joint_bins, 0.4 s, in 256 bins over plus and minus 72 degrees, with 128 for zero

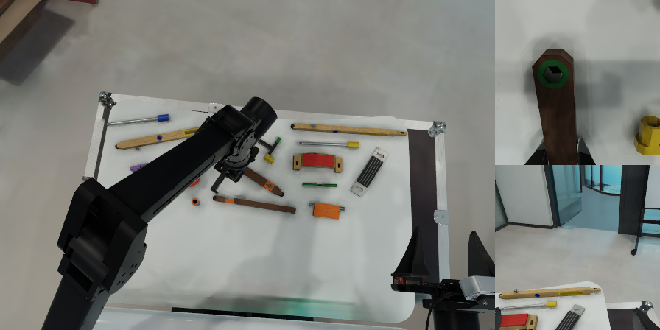R joints -1 3 2 -1 0 4, 251 -303 232, 100 -1 -10, -1 -100 -6, 86. L joints -34 142 110 -56 -2 -94, 392 35 14, 0 0 -100, 86 -50 0, 18. Camera 226 3 759, 22 1 -98, 7 -100 0

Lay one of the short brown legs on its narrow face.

145 185 168 102 122 149 156 127 120 124 128 130 132 0
